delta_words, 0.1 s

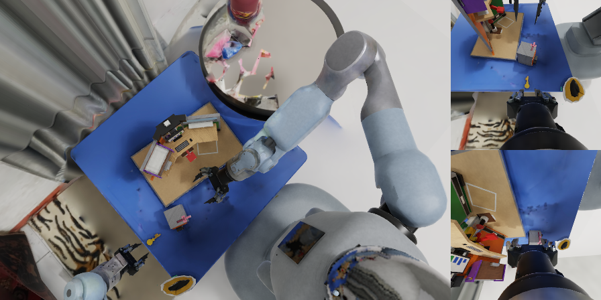R -82 1201 45, -62 71 -33, 47 0 -88, 78. L -275 1251 -148, 30 92 25, 66 -1 -75, 38. Camera 1304, 0 99 15, 100 0 0

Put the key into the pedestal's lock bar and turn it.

R right 0 tipaway 0 close 1 L left 5 up 1 away 7 tipaway 1 cw 5 open 1
